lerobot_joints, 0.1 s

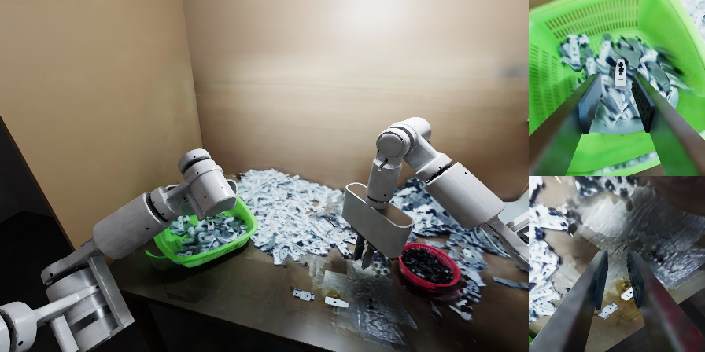R joints -18 80 47 -66 52 119 105, 482 -233 79, 0 0 -100, -91 -41 0, 19. L joints -146 -106 146 -75 -6 107 -67, 611 176 121, 54 15 -83, 21 -98 -4, 30. Torso joints 57. Base. Camera 51 6 590, 86 0 -52, -1 -100 -2
{"right_j1.pos": -17.6, "right_j2.pos": 80.5, "right_j3.pos": 46.9, "right_j4.pos": -66.5, "right_j5.pos": 51.8, "right_j6.pos": 119.1, "right_j7.pos": 104.7, "right_grip.pos": 21, "left_j1.pos": -146.0, "left_j2.pos": -105.8, "left_j3.pos": 146.0, "left_j4.pos": -74.5, "left_j5.pos": -6.1, "left_j6.pos": 107.4, "left_j7.pos": -66.6, "left_grip.pos": 32, "t1.pos": 57.1, "forward.pos": 0.0, "left.pos": 0.0, "turn_left.pos": 0.0}

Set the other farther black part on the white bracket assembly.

{"right_j1.pos": -17.6, "right_j2.pos": 80.5, "right_j3.pos": 46.9, "right_j4.pos": -66.5, "right_j5.pos": 51.8, "right_j6.pos": 119.1, "right_j7.pos": 104.7, "right_grip.pos": 21, "left_j1.pos": -146.4, "left_j2.pos": -106.0, "left_j3.pos": 145.7, "left_j4.pos": -74.6, "left_j5.pos": -6.3, "left_j6.pos": 107.9, "left_j7.pos": -66.5, "left_grip.pos": 32, "t1.pos": 57.1, "forward.pos": 0.0, "left.pos": 0.0, "turn_left.pos": 0.0}
